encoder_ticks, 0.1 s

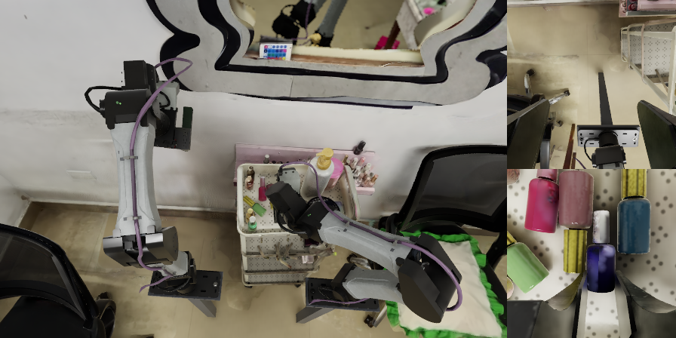R joints 51 70 38 -22 25 31, 223 -45 184, 67 15 -73, 21 -98 -1, 26. L joints 11 84 111 -86 5 11, 276 272 417, 50 0 -86, -2 -100 -1, 87. Camera -158 41 1016, 53 1 -85, 6 -100 2
2631,2845,2481,1802,2337,2396,26,2168,3007,3308,1065,2108,2169,87

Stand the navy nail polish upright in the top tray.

2631,2847,2488,1796,2337,2396,13,2168,3007,3308,1065,2108,2169,83
